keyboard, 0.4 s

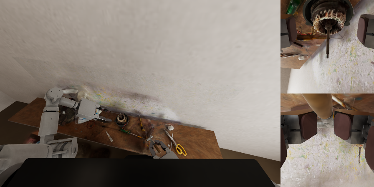R 117 897 241, -39 48 78, -89 1 -45, 22. L -297 791 449, 62 77 13, -21 0 98, 102. Base. Camera 960, 0 73 69, 100 0 0

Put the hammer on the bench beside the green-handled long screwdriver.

R> a96 r3 w12 q8 x1 L> x1
